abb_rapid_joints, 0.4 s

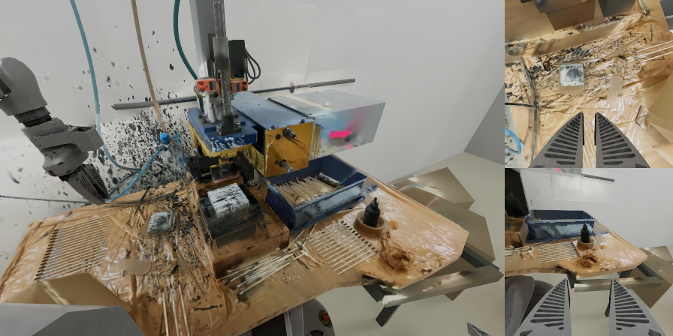R joints -173 13 44 -144 25 5 37, -66 -410 136, 87 2 -49, 8 -99 10, 73. L joints -56 74 154 -78 -27 4 -78, 213 493 200, 3 -19 -98, -98 -18 0, 19. Base. Camera -236 27 588, 85 3 -53, 3 -100 -1
T_ROB_R: MoveAbsJ [-172.6,13.1,44.0,-144.1,25.3,4.6,36.6], vmax, fine, tool0;
T_ROB_R: g_MoveTo 73.5;
T_ROB_L: MoveAbsJ [-56.4,73.8,153.8,-78.3,-27.4,4.0,-78.2], vmax, fine, tool0;
T_ROB_L: g_MoveTo 19.1;
Set_base [0.0,0.0,0.0];

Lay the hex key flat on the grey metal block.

T_ROB_R: g_MoveTo 73.9;
T_ROB_L: g_MoveTo 20.6;
Set_base [1.2,1.5,-0.5];
